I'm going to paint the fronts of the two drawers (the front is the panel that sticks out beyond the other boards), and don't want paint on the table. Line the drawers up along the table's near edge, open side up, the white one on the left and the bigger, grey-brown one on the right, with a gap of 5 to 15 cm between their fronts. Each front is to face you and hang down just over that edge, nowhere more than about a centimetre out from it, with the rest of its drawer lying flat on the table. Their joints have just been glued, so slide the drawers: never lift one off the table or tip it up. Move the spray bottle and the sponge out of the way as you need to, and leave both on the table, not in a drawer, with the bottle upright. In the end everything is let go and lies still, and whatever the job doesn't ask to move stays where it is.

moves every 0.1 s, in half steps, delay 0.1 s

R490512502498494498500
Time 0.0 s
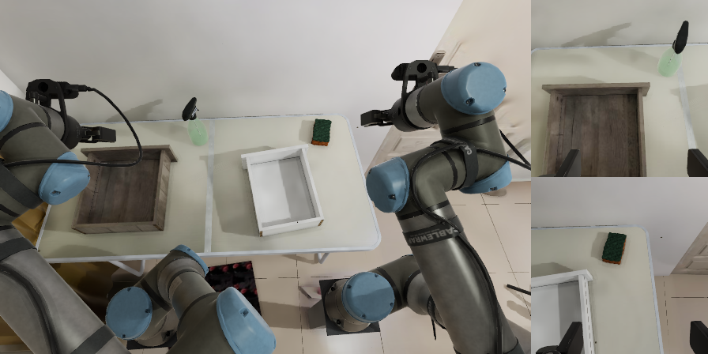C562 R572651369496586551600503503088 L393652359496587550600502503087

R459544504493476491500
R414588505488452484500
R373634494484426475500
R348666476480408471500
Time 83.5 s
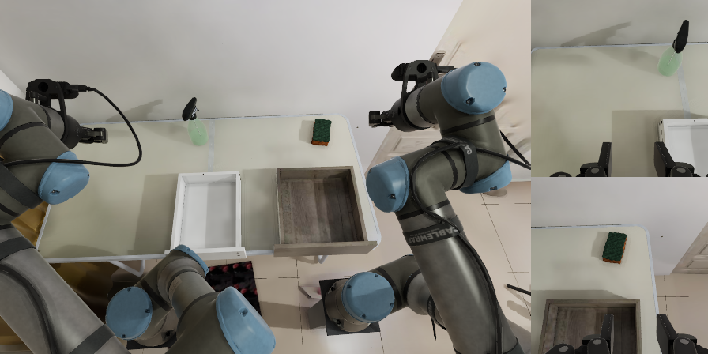C562 R572651369496586551600503504039 L392652359496587549600502503039

hold
hold
hold
hold
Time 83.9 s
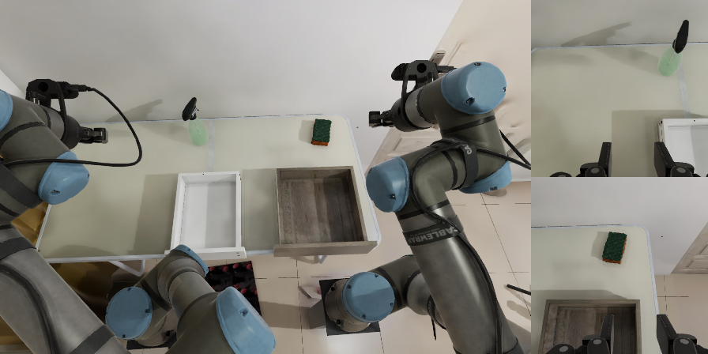C562 R572651369496586551600503504039 L392652359496587549600502503039

hold
hold
hold
hold
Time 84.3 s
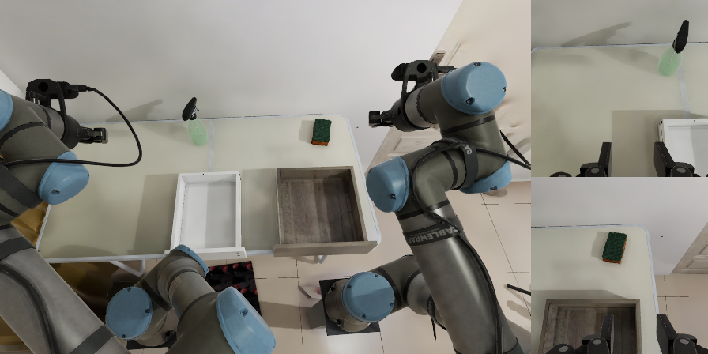C562 R572651369496586551600503504039 L392652359496587549600502503039

done
